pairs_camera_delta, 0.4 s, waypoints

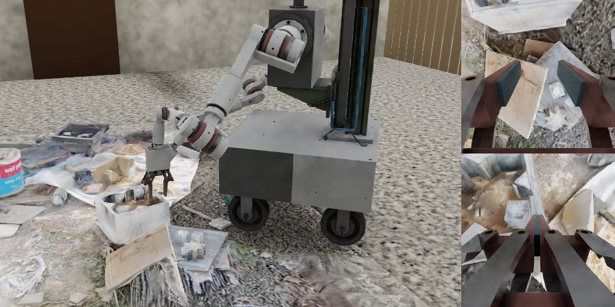R -370 119 2135, -63 77 0, -38 -31 87, 0. L -267 149 1812, -7 90 42, 90 -13 43, 47. Base. Camera 995, 0 -94 -34

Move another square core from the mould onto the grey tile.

R: position x=+0 y=+0 z=+1 rotation rx=+0.5 ry=+0.2 rz=-0.3 | L: position x=-6 y=+11 z=+1 rotation rx=-1.4 ry=+1.2 rz=+0.1 grip=+1 | base forward=+0 left=+0 turn_left=+0.0
